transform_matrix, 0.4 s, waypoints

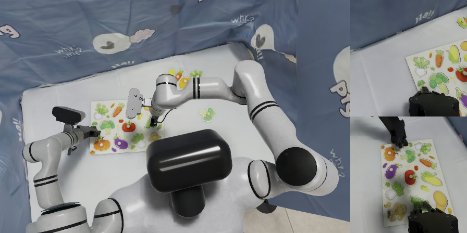R 299 44 40, 6 20 -98, 95 -30 0, 22. L 322 287 15, 36 -20 -91, -50 -87 0, 0. Camera 39 17 950, 26 -7 -96, -24 -97 0
right matrix: 0.298 0.952 0.063 0.299 0.932 -0.305 0.196 0.044 0.206 0.000 -0.979 0.040; gripper: 0.022
left matrix: 0.789 -0.498 0.360 0.322 -0.455 -0.867 -0.205 0.287 0.414 -0.002 -0.910 0.015; gripper: 0.000

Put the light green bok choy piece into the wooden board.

right matrix: -0.162 0.986 -0.036 0.365 0.964 0.166 0.205 -0.100 0.208 -0.001 -0.978 0.046
left matrix: 0.792 -0.499 0.352 0.320 -0.456 -0.867 -0.203 0.287 0.407 0.001 -0.913 0.013; gripper: 0.002
